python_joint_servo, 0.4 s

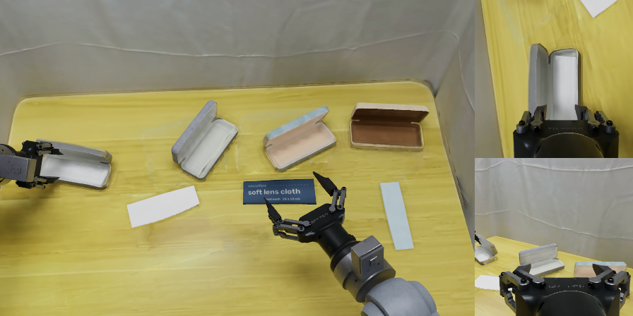R joints -104 72 32 127 13 -14 -2, 426 -223 178, 95 15 -27, 16 -99 1, 102. L joints 4 -56 49 -50 13 -16 47, 694 189 42, 33 -35 -88, -76 45 -46, 49. Camera 90 0 1012, 44 -16 -88, -35 -94 0
right.servo_j([-1.819, 1.260, 0.559, 2.209, 0.223, -0.248, -0.033])
right.gripper.move(0.102)
left.servo_j([0.070, -0.983, 0.856, -0.870, 0.227, -0.280, 0.825])
left.gripper.move(0.049)

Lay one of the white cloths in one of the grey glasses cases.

left.servo_j([0.047, -0.925, 0.843, -0.962, 0.206, -0.250, 0.874])
left.gripper.move(0.048)
